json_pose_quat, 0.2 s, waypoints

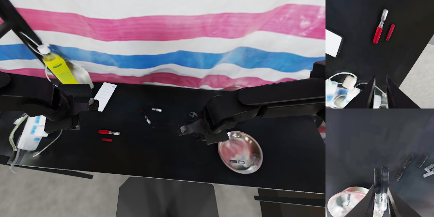R 384 -124 76, 0 -1 -100, 99 17 -1, 19. L 409 302 121, 0 0 -100, -97 -23 0, 17. Base. Camera 219 23 556, 50 0 -87, -1 -100 0
{"right": {"position": [0.384, -0.124, 0.076], "rotation": [0.001, 0.646, 0.763, -0.004], "gripper": 0.019}, "left": {"position": [0.409, 0.302, 0.121], "rotation": [0.000, 0.783, -0.622, -0.001], "gripper": 0.017}, "base": [0.000, 0.000, 0.000]}

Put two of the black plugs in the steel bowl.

{"right": {"position": [0.381, -0.141, 0.080], "rotation": [0.004, 0.659, 0.752, 0.007], "gripper": 0.000}, "left": {"position": [0.408, 0.302, 0.121]}, "base": [0.000, 0.000, 0.001]}
